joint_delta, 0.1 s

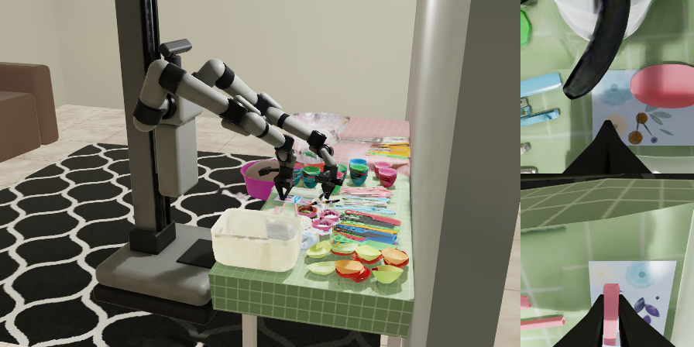R joints -63 -23 -101 -47 -14 -19 -57, 338 194 14, -9 -1 -100, 4 100 -1, 11. L joints -36 40 -41 -72 -11 4 -68, 507 222 14, -1 -34 -94, -100 3 0, 0. Camera 910 -1657 821, -32 88 -34, 94 34 0

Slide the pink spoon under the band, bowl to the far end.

R501500499506496497503512 L506500498501497502507500
